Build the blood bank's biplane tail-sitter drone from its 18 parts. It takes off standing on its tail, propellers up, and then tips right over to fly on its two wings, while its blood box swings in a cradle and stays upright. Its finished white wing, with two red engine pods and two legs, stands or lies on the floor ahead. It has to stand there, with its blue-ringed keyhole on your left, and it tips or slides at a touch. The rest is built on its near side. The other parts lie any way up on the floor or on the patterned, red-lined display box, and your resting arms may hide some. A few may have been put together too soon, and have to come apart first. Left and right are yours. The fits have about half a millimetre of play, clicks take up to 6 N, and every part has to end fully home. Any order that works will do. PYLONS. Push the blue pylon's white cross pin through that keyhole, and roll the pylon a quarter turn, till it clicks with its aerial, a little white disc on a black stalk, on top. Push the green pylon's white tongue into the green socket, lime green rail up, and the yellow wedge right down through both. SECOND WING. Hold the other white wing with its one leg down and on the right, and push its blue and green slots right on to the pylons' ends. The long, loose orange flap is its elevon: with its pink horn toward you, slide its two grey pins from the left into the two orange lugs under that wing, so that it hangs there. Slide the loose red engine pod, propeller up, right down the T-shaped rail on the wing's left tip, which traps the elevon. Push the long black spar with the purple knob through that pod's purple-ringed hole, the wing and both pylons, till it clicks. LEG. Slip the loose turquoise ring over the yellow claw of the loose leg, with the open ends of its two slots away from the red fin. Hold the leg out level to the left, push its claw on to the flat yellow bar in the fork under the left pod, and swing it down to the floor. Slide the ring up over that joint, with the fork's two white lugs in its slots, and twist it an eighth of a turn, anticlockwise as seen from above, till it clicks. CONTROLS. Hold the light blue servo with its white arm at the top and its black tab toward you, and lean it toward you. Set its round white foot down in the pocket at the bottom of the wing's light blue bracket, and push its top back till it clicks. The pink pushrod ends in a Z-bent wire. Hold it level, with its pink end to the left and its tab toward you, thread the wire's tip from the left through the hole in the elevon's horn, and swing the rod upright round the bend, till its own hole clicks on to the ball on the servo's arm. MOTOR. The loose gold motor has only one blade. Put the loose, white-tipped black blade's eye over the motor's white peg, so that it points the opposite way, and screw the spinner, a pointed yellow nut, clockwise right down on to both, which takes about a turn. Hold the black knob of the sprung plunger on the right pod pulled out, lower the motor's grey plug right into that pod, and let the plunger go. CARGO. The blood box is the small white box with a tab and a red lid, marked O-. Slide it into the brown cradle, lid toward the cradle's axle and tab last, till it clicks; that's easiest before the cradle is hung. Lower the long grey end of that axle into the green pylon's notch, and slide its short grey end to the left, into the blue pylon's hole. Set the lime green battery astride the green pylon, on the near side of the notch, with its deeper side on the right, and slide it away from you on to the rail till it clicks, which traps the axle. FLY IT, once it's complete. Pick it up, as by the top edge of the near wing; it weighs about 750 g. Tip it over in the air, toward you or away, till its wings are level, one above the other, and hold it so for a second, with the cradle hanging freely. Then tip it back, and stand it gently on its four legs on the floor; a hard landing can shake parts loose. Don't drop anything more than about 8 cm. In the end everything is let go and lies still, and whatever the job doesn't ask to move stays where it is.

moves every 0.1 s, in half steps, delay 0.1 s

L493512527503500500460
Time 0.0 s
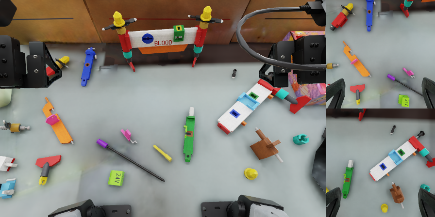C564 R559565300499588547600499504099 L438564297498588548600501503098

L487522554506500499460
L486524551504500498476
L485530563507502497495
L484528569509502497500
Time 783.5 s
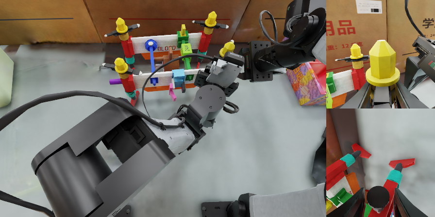C564 R557601332470586542507546412038 L543586330538487592593503462028

R503502500498500499487 L500488497
R501502498498500499487 L498488499
R501502498498500499493 L500488497
L500490497
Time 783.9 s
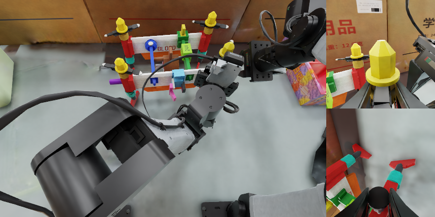C564 R557602332471586543507546412026 L543586330538487592593503462028

L501492498
hold
R500500500500498500474
R500500500500498500474
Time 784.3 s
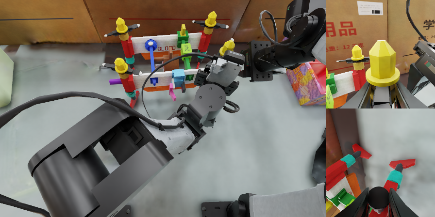C564 R557602332471586543507546412026 L542585330537486592593503463028

R500500500500500500476
R500500500500500500476
R501500498500500500476
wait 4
L498504499503500500490
L500506497
L500508500
L499512502
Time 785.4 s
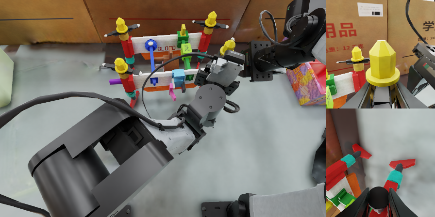C564 R557602332471586543507546412025 L542584330537485592593502463028

L499518502
L502520501
L499524502499500502490
L499526502
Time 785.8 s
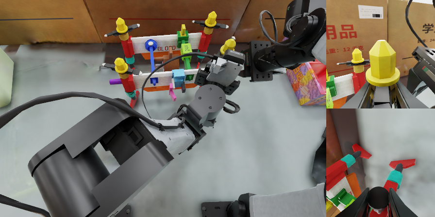C564 R557602332471586543507546412025 L542583329537484591593501463028

L499530502500500503490
L498536503
L499540504499498504490
L501546506497496508490
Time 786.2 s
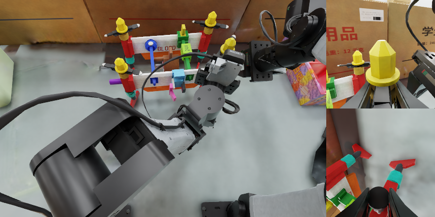C564 R557602332471586543507546412025 L542583329537482591593500463028

L499546504497498508490
L500542503495500507490
L502538501497500505490
L499536502495500507490
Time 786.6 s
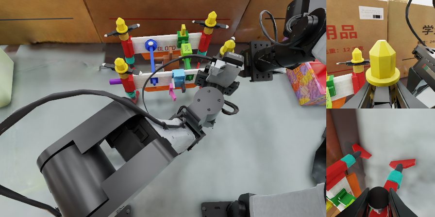C564 R557602332471586543507546412025 L542584329537482591593501463028

L499538502495500507490
L499538502495500507490
L499538502495498507490
L498536503495498507490
L497528500497498505490
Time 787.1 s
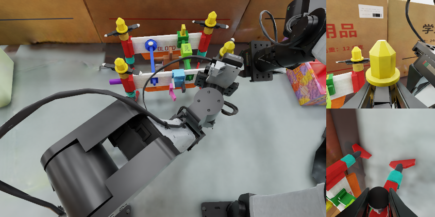C564 R557602332471586543507546412025 L543586330537482591593501463027

L497518500
L499516502
L499514502
L499508502
